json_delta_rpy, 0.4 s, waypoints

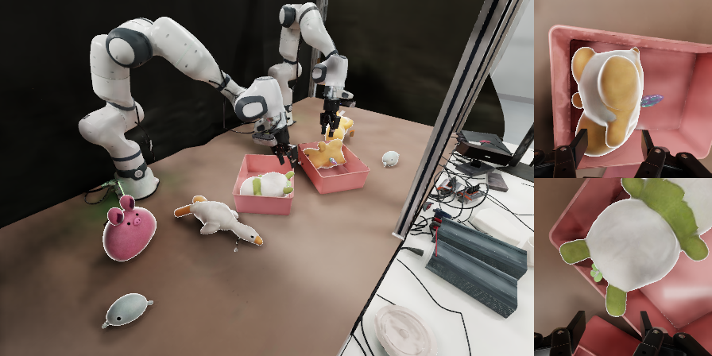R 515 -96 164, 25 14 -96, -96 14 -23, 63. L 509 227 183, 12 -23 -96, 86 -47 22, 63. Camera 1042 -820 724, -54 61 -58, 75 66 0

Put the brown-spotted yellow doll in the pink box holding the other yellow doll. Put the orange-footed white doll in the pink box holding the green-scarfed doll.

{"right": {"position": {"x": -6.4, "y": -43.9, "z": 24.9}, "rotation": {"roll": -3.7, "pitch": 2.3, "yaw": 11.4}, "grip": 0.72}, "left": {"position": {"x": -22.6, "y": 49.4, "z": 31.1}, "rotation": {"roll": 2.4, "pitch": -1.3, "yaw": -10.3}}}
